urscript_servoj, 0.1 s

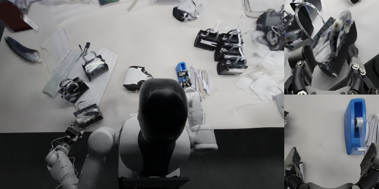R joints -90 -75 90 -126 -73 1 63, 451 -232 198, 79 15 -59, 17 -99 -3, 120. L joints 155 -71 -140 -99 103 -40 62, 118 478 208, 87 -39 -30, -48 -80 -34, 61. Camera -45 52 1327, 32 0 -95, -1 -100 0
servoj([-1.5739, -1.3053, 1.5680, -2.2038, -1.2828, 0.0209, 1.0983]) # right
rq_move(0) # right
servoj([2.7006, -1.2393, -2.4349, -1.7278, 1.7933, -0.6911, 1.0771]) # left
rq_move(126) # left

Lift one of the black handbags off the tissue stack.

servoj([2.6837, -1.2236, -2.4044, -1.7329, 1.7724, -0.6684, 1.0384]) # left
rq_move(127) # left
